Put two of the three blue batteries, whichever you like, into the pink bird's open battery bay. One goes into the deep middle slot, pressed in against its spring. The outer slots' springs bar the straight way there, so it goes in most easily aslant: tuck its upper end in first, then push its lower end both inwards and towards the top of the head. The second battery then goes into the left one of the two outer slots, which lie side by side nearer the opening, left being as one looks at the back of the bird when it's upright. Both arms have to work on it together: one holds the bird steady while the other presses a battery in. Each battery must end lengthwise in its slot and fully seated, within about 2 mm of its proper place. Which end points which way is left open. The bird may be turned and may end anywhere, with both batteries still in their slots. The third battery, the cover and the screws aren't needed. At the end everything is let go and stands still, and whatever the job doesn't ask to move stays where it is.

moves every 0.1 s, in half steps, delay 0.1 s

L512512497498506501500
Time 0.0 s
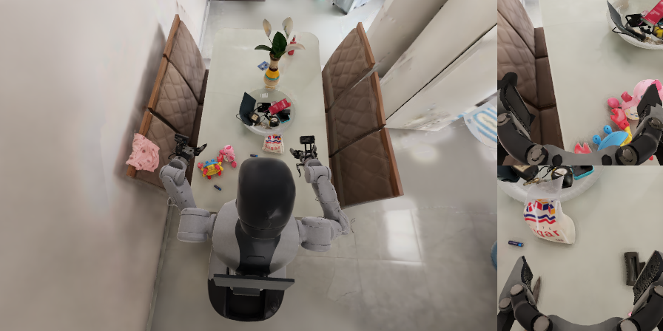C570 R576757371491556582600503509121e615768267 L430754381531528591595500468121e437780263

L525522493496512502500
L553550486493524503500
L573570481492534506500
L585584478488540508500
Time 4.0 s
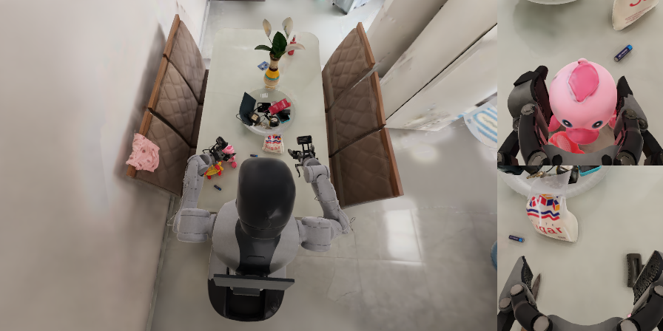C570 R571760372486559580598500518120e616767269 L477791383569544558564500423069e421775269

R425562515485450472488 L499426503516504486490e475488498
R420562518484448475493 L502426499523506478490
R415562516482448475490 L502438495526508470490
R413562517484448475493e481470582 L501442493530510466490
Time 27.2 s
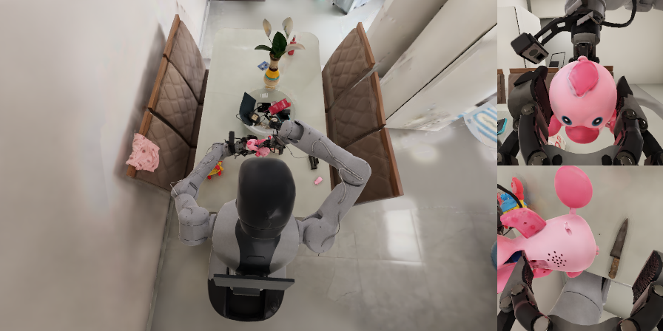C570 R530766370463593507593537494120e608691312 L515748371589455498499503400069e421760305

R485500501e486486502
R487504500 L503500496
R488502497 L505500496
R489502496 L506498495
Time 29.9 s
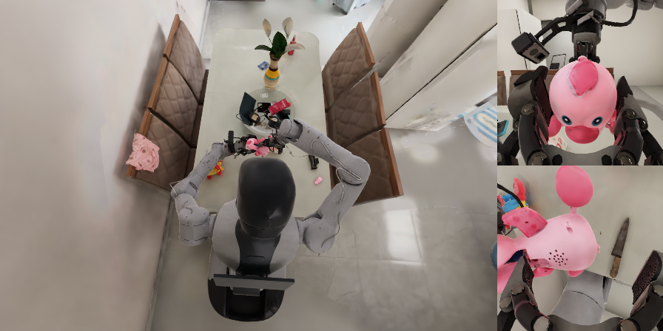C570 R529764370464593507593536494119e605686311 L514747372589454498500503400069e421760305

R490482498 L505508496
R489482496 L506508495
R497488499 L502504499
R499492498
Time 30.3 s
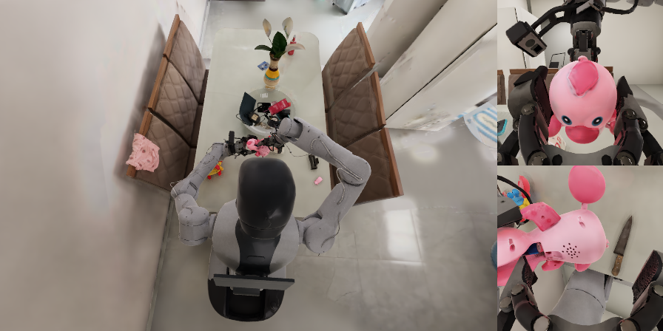C570 R528761370463593507593537495119e605685311 L515748371589455498499503400069e421760305

R500496500e496490497
Re495490498
hold
hold
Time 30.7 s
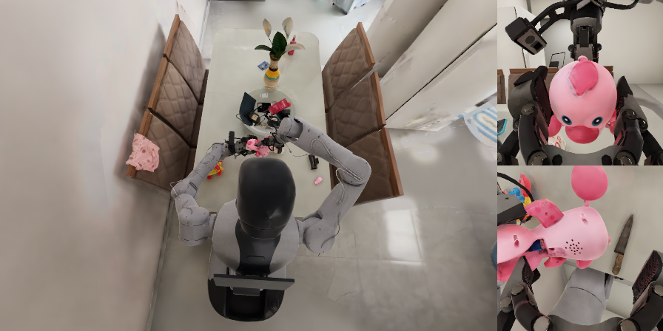C570 R528760369463593506593537495119e605684311 L515748371589455498499503400069e421760305

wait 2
R509510500
R517520499499500503500
R521526497
R519528498
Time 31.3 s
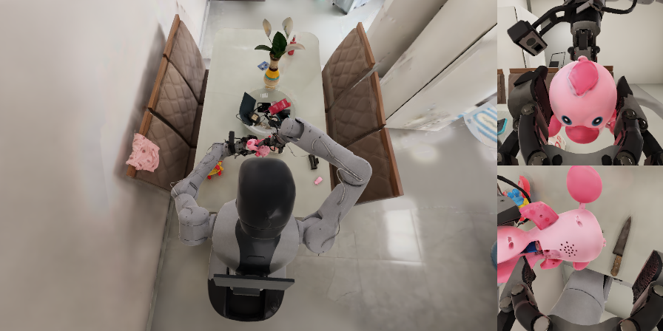C570 R530762370462592507592538495119e606685310 L515748371589455498499503400069e421760305

R508520498
R499516498
R495512498
R492512497
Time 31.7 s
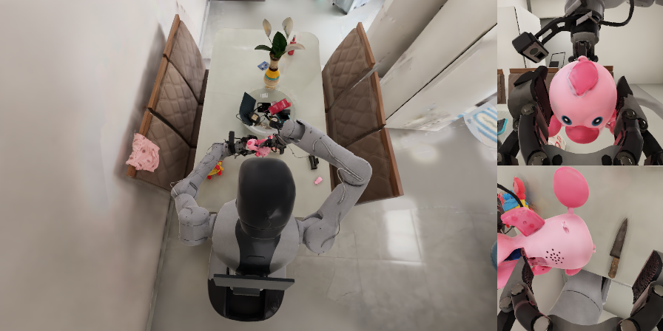C570 R531765370462592507592538494119e607686311 L515748371589455498499503400069e421760305

R490510498
R490508498
R495506498
R498504496
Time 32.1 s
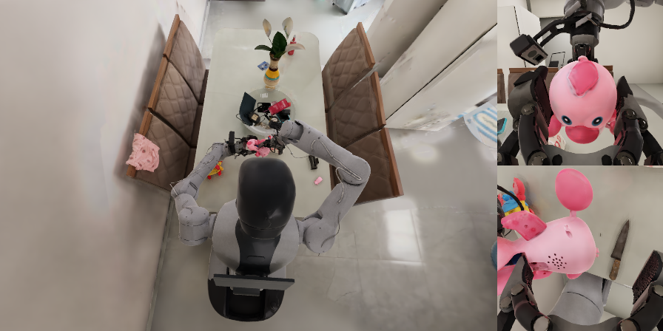C570 R530766370462592507592538495120e606687311 L515748371589455498499503400069e421760305

R498504496
R498504496
R498504496
R498502496
R498502496
R498502496
R494498496
R491496495
R488492497
R485488496
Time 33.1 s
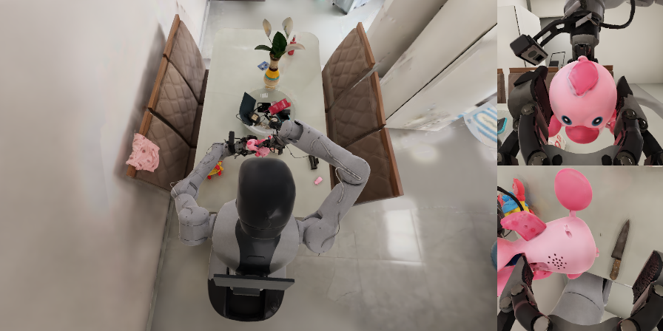C570 R530766370462592507592538494120e606687312 L515748371589455498499503400069e421760305

R485484496
R482484495 L503500496
R482482495 L505502496
R481482493 L506504495
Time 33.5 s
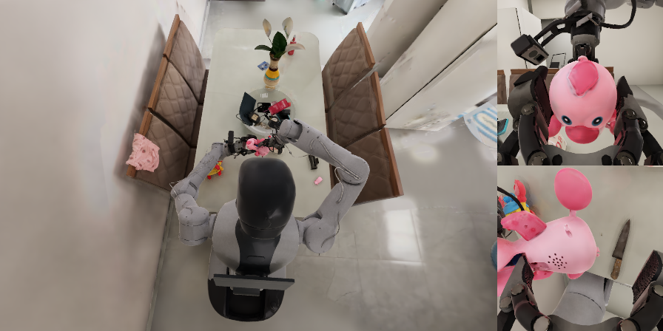C570 R529765371463593507593537493119e605686312 L514747372589454499500503400069e421760305

R481484493 L506506495
R484488494 L506508495
R484488494 L508508494
R484488494 L508510494
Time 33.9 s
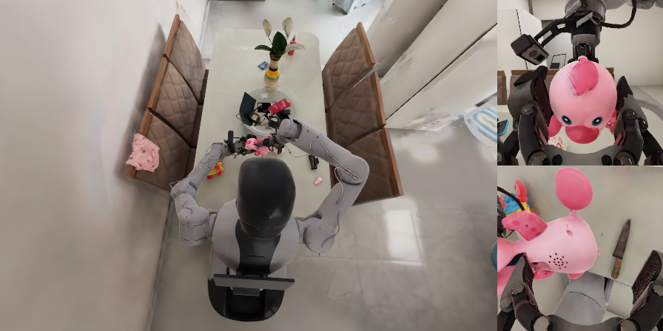C570 R529764371464593507593537493119e604686312 L514747372589454499500503400069e421760305

R484488494 L508510494
R486490493 L508510494
R486490493 L508510494
R486490493 L508510494
R484486494 L508510494
R481482493 L508510494
R480480494 L508510494
R478478495 L509510496
R478476495 L509512496
R476476496 L510512493
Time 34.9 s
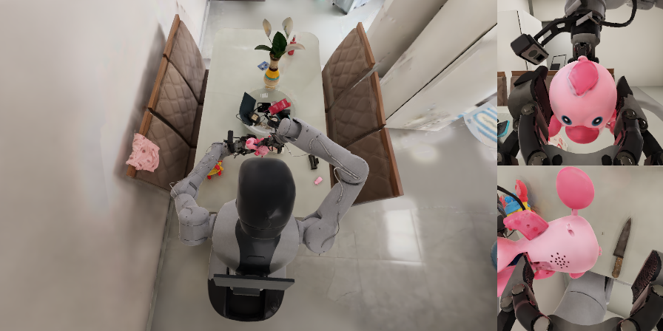C570 R528763371464593507593536493118e604685312 L514746372588453499500503400069e421760305

R476476496 L510514493
R478476495502496504500 L510516493
R480480494e491482495 L512516492
R496490500e494486496 L505510496
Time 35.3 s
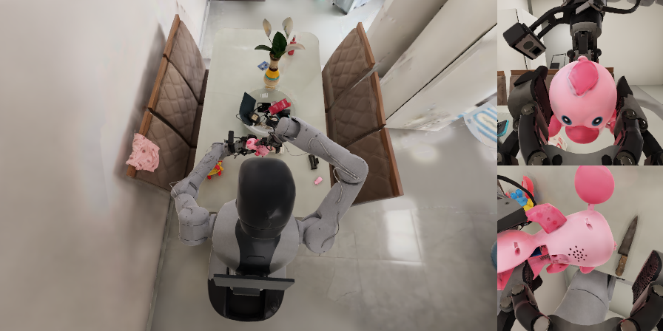C570 R525760370462592506592538494119e602684312 L515747371589454498500503400069e421760305

R504498503 L500504500
R501496502
R501496502
hold
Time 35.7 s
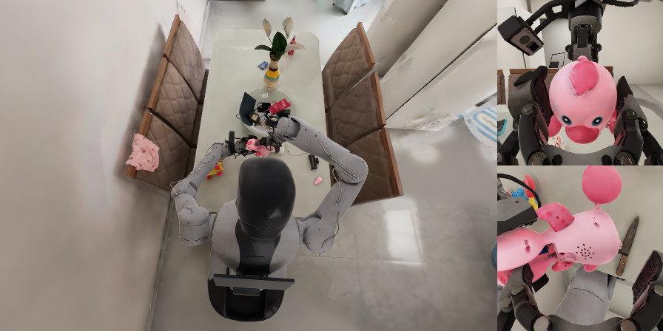C570 R525760370462592506592538495119e602683312 L515748371589455498499503400069e421760305

hold
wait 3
R510512498
R517522494
R518526496
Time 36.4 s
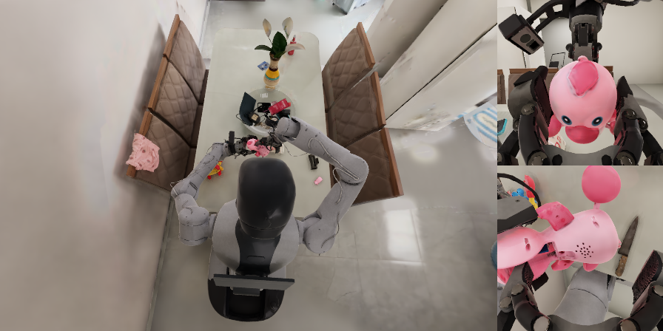C570 R526761370462592507592538495119e603683312 L515748371589455498499503400069e421760305

R512524497
R504518498
R497514499
R491512500
